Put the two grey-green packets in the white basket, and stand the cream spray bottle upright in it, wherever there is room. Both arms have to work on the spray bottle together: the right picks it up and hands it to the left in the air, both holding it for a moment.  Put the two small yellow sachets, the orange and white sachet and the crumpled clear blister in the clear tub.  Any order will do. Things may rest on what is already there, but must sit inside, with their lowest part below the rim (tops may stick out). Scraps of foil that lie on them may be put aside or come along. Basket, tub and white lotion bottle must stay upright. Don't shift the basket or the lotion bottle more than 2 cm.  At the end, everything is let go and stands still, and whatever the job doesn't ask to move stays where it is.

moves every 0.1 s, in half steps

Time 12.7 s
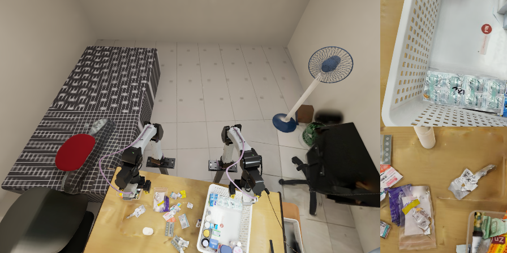C557 R429745304497589454400500505095 L567743297497588452400500505095

R506514489494500500492
R510530478487500502492
R517544463476498502484
R521540450463498502487
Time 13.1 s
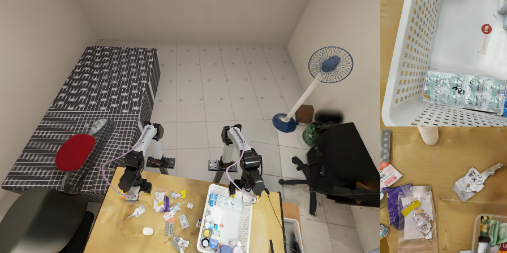C557 R431755303499589454400500503079 L567743297497588452400500505095

R521532437454500504493
R520526427450500504500
R518524422448502504500
R517522419446502503500
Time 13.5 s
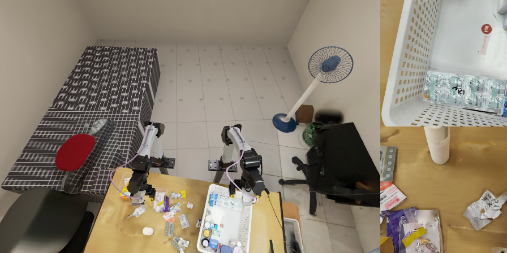C557 R435766297499582443400500501075 L567743297497588452400500505095

R515518418444502504500
R515514417444502504500
R515510418442502504500
R515508418440502503500
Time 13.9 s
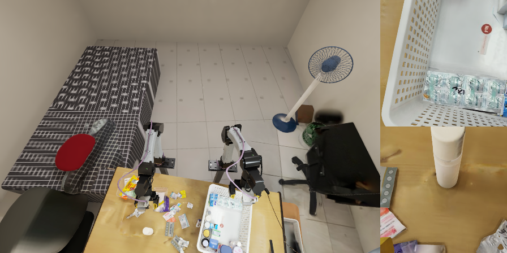C557 R439780289499570428400499500075 L567743297497588452400500505095

R511510424441502501500
R510516425441500501500
R504516432439500500500
R501510439439500499500
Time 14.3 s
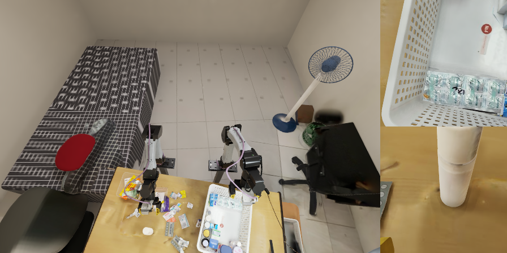C557 R440794283499557418400498500075 L567743297497588452400500505095

R500484449446500499500
R499466453446498499500
R497458459448498497500
R498472470456496498500
